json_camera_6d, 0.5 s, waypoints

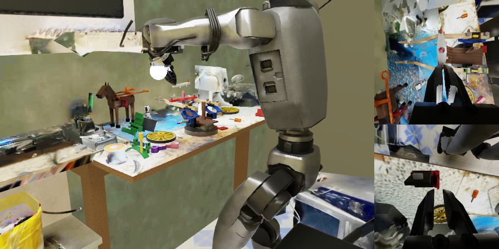R 277 -91 1123, -3 97 26, -52 21 -83, 14. L -44 -136 968, 41 70 59, 65 24 -72, 4. Camera 302, 0 -96 -29
{"right": {"position": [0.277, -0.091, 1.123], "rotation": [0.855, 0.160, -0.493, -0.518, 0.207, -0.830], "gripper": 0.014}, "left": {"position": [-0.044, -0.136, 0.968], "rotation": [0.644, -0.679, 0.354, 0.649, 0.238, -0.723], "gripper": 0.004}}

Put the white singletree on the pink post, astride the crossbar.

{"right": {"position": [0.277, -0.091, 1.123], "rotation": [0.856, 0.159, -0.492, -0.517, 0.207, -0.831], "gripper": 0.015}, "left": {"position": [-0.037, -0.140, 0.974], "rotation": [0.689, -0.646, 0.329, 0.595, 0.245, -0.766], "gripper": 0.000}}
